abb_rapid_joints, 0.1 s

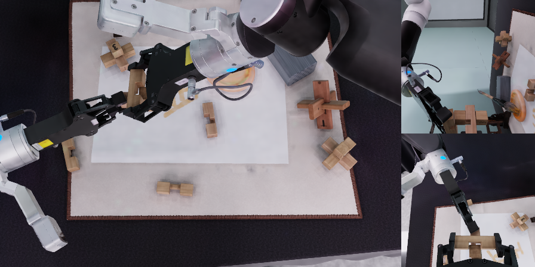R joints 77 29 -78 -92 57 45 35, 418 89 229, 2 72 -70, 100 -8 -6, 61. L joints -55 66 94 -91 40 -25 42, 414 124 185, 39 -92 0, 1 0 -100, 17. Camera 143 -5 860, 31 1 -95, -3 -100 -2
T_ROB_R: MoveAbsJ [77.5,29.1,-77.5,-91.9,56.9,44.8,35.3], vmax, fine, tool0;
T_ROB_R: g_MoveTo 60.7;
T_ROB_L: MoveAbsJ [-54.7,66.1,94.1,-91.1,40.1,-25.0,41.6], vmax, fine, tool0;
T_ROB_L: g_MoveTo 17.5;

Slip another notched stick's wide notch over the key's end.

T_ROB_R: MoveAbsJ [77.2,29.9,-77.9,-94.3,55.2,44.3,33.6], vmax, fine, tool0;
T_ROB_R: g_MoveTo 19.6;
T_ROB_L: g_MoveTo 0.0;
